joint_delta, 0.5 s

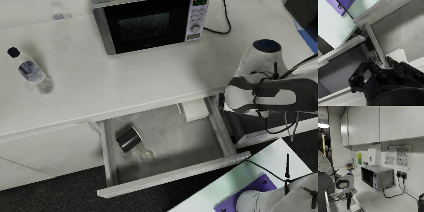R joints 2 -12 -24 -158 -6 142 28, 340 -124 378, -9 3 -100, 69 72 -4, 53. Camera 170 305 1118, 40 -23 -89, -50 -86 -1

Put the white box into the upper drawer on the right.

R663506565506231504751499
